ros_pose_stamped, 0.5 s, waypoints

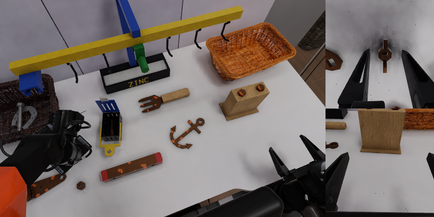R 127 -330 110, 100 0 -7, 0 -100 1, 97. L 331 251 15, 23 13 -96, 50 -87 0, 40. Camera 89 50 655, 43 -16 -89, -34 -94 0
right_pose: {position: {x: 0.1267, y: -0.3302, z: 0.1101}, orientation: {x: 0.731, y: 0.003, z: 0.682, w: 0.001}}
right_gripper: {position: 0.0968}
left_pose: {position: {x: 0.3313, y: 0.2513, z: 0.0145}, orientation: {x: -0.957, y: -0.257, z: -0.131, w: 0.033}}
left_gripper: {position: 0.0397}

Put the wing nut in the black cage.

left_pose: {position: {x: 0.3294, y: 0.2520, z: 0.0245}, orientation: {x: -0.958, y: -0.255, z: -0.130, w: 0.034}}
left_gripper: {position: 0.0000}
